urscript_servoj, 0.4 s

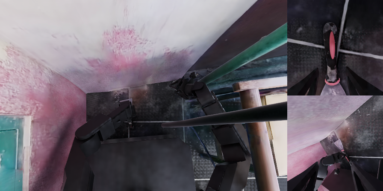R joints -33 43 37 -89 -112 -48 51, 466 -231 294, 25 60 -76, -48 -60 -64, 60. L joints 40 -3 -86 46 -87 -48 59, 336 38 45, -36 -6 -93, -15 99 -1, 47. Camera 306 -11 1138, 15 -6 -99, -8 -100 4
servoj([-0.5690, 0.7440, 0.6517, -1.5453, -1.9495, -0.8296, 0.8815]) # right
rq_move(103) # right
servoj([0.6905, -0.0592, -1.4926, 0.8101, -1.5109, -0.8366, 1.0266]) # left
rq_move(136) # left

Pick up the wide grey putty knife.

rq_move(102) # right
servoj([0.6900, -0.0512, -1.4927, 0.8026, -1.5123, -0.8383, 1.0287]) # left
rq_move(133) # left
